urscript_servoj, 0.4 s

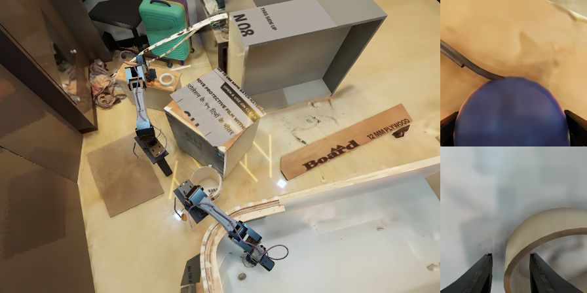R joints -77 195 127 -22 0 -10, 95 -611 22, 0 1 -100, -92 -39 0, 28. L joints 64 165 124 -16 0 0, 282 771 296, 25 50 -83, 89 -45 0, 76. Camera -63 -488 1559, 28 34 -90, 77 -63 0
servoj([-1.3372, 3.4085, 2.2139, -0.3798, 0.0013, -0.1682]) # right
rq_move(175) # right
servoj([1.1111, 2.8713, 2.1606, -0.2740, 0.0036, 0.0058]) # left
rq_move(38) # left

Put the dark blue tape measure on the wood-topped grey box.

servoj([-1.3372, 3.4137, 2.2139, -0.3806, 0.0013, -0.1727]) # right
rq_move(178) # right
servoj([1.1118, 2.8696, 2.1454, -0.2597, 0.0066, 0.0048]) # left
rq_move(154) # left
